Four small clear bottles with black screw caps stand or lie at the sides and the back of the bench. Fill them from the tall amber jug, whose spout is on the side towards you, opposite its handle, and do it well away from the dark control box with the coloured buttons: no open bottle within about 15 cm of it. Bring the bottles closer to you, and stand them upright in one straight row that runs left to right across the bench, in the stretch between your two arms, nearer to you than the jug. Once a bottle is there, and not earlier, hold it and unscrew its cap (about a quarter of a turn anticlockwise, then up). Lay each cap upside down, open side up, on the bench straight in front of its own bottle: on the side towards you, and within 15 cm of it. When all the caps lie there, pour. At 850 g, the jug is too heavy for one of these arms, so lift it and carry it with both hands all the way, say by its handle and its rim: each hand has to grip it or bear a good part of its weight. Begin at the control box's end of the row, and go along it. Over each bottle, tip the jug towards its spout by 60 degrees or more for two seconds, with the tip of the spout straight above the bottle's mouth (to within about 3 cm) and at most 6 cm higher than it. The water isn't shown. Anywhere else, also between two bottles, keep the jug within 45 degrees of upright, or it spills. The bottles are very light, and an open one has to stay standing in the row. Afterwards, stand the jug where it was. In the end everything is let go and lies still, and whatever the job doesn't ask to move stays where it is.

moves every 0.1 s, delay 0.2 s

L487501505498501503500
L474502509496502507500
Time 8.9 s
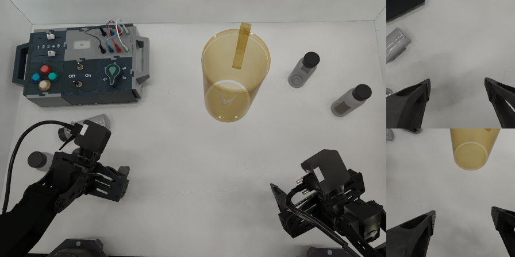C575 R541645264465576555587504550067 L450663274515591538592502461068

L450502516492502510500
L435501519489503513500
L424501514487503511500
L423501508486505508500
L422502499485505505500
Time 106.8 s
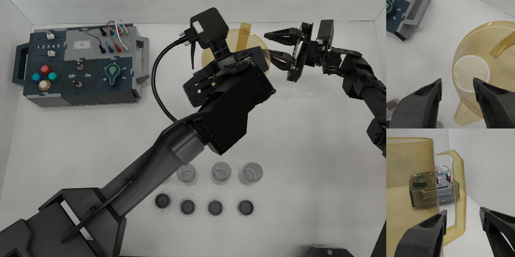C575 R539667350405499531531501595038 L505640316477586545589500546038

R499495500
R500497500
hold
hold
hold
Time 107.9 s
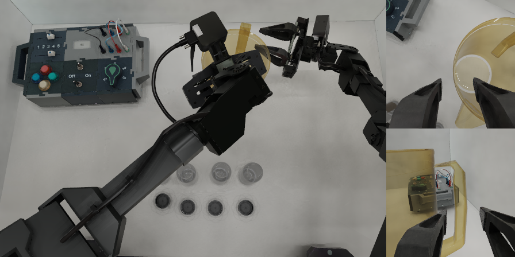C575 R534663352405498530530498595038 L504644317477586545589500545038

R482513505 L494517508
R489512504497500500500 L496516506
R496511503497500500500 L498513504
R500512501497501500500 L498511502
R500513500497501500500 L498510502
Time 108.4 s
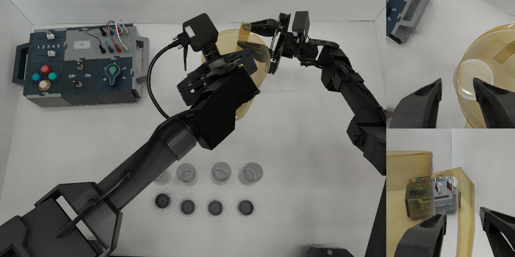C575 R525663354404498529529496596038 L502648320478586546589498546038

R500513499497500500500 L498509502
R500513499497500500500 L499509501
R500512499497500500500 L499509501
R500509499 L499507501
R500505500 L499504501
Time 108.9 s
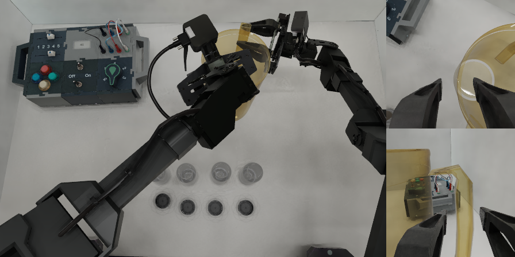C575 R524664355404498530530497595038 L502650320477586546589499546038

R501503500 L500502500
hold
hold
hold
hold
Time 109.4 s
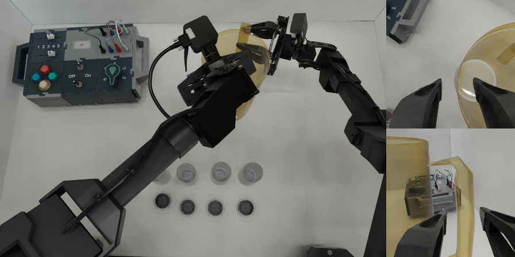C575 R524666354404498530530499596038 L502651321477586545589500546038

R500500500500500500461 L500500500500500500462
R500501500500500500461 L501500500500500500462
R500500500500500500476 L500500500500500500477
R501500501500501500480 L500499499499500500494
R501500501500501500480 L500499499499500500494
R501500501500501500480 L500499500500500500494
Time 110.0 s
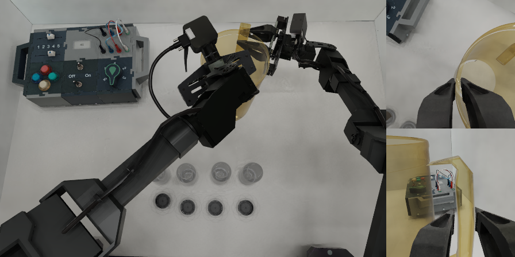C575 R524666354404498529529499596021 L502651321477586545588499547007

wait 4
R502500501
R502500501
R502500501
R502500501
R502495501 L500495499
R502490500 L500490500
R499480498501500499490 L498482497501501500494
R496470497504500499490 L495475495503501499494
R488461490509500498490 L484473487509502497494
R479453484514500497490 L473472480513502495494
R472450479518501497490 L465476473517502494495
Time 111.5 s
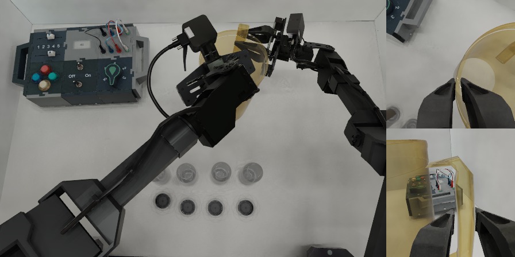C575 R522665353405500530530500595021 L500650319476586544588501547007

R468452475519502497490 L461481471519502494495
R467458471519502496490 L460488469520503493495
R467461470520502496490 L459493469520503493495
R467466468520501496490 L460499469521503493495
R467470467520501496490 L460503469521503493495
